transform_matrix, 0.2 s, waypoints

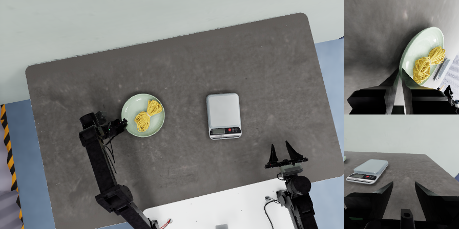R 239 -311 94, 95 -5 -31, -4 -100 2, 57. L 475 323 25, 12 -54 -84, 23 -80 55, 6. Camera 419 116 1171, 5 -1 -100, -23 -97 0
right matrix: 0.315 -0.045 0.948 0.239 0.007 -0.999 -0.050 -0.311 0.949 0.023 -0.314 0.094; gripper: 0.057
left matrix: 0.967 0.226 0.122 0.475 0.255 -0.804 -0.536 0.323 -0.023 0.550 -0.835 0.025; gripper: 0.006

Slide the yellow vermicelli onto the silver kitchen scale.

right matrix: 0.393 -0.096 0.914 0.259 -0.102 -0.993 -0.061 -0.282 0.914 -0.069 -0.400 0.109; gripper: 0.056
left matrix: 0.967 0.221 0.130 0.475 0.256 -0.798 -0.545 0.321 -0.017 0.560 -0.828 0.056; gripper: 0.000
